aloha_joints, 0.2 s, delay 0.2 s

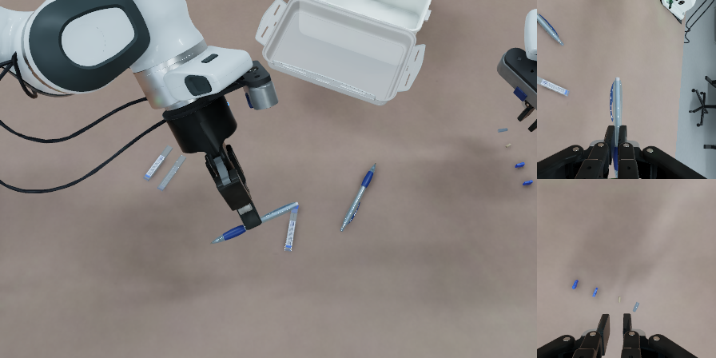R joints 26 2 -10 -147 0 151 -110, 444 -415 93, 4 -1 -100, 82 57 3, 18. L joints 16 48 -69 -121 -3 134 26, 254 14 153, -60 -41 -69, -71 -14 69, 8. Camera 0 -3 799, 43 -1 -90, 0 -100 1
[0.274, 0.836, -1.205, -2.103, -0.048, 2.333, 0.456, 0.09, 0.453, 0.040, -0.179, -2.570, 0.008, 2.633, -1.924, 0.20]

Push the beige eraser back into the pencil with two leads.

[0.267, 0.815, -1.197, -2.082, -0.061, 2.288, 0.439, 0.06, 0.423, 0.174, -0.173, -2.510, 0.104, 2.655, -2.048, 0.20]
